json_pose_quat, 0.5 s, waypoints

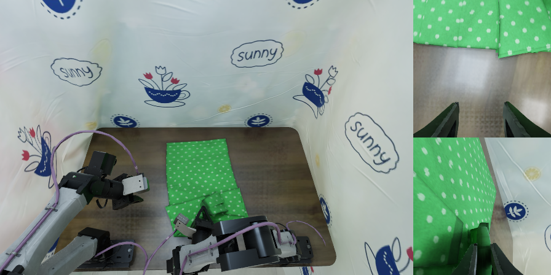R 121 -28 74, 96 -8 -28, 24 -32 92, 10. L 166 196 125, 15 -51 -85, -97 -26 -2, 38. Camera -97 -17 880, 55 -3 -83, -2 -100 3
{"right": {"position": [0.121, -0.028, 0.074], "rotation": [0.375, 0.664, 0.445, 0.469], "gripper": 0.010}, "left": {"position": [0.166, 0.196, 0.125], "rotation": [0.161, 0.760, -0.588, 0.225], "gripper": 0.038}}

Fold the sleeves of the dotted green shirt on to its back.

{"right": {"position": [0.121, -0.027, 0.077], "rotation": [0.385, 0.643, 0.453, 0.483], "gripper": 0.000}}
